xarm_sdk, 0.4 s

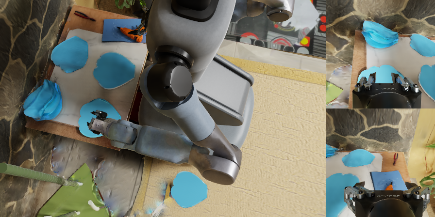R 300 -199 467, 81 13 -57, 14 -99 -3, 103. L 312 271 449, 66 -19 -73, -6 -98 20, 41. Camera -81 477 1690, 9 -26 -96, -95 -31 0
right.set_servo_cartesian([299.8, -198.7, 466.5, -176.8, -55.1, 5.5])
right.set_gripper_position(850)
left.set_servo_cartesian([311.7, 270.7, 449.4, 164.6, -41.0, 6.9])
left.set_gripper_position(336)

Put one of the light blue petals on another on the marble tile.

left.set_servo_cartesian([319.6, 223.8, 432.2, 167.4, -27.1, 9.9])
left.set_gripper_position(331)
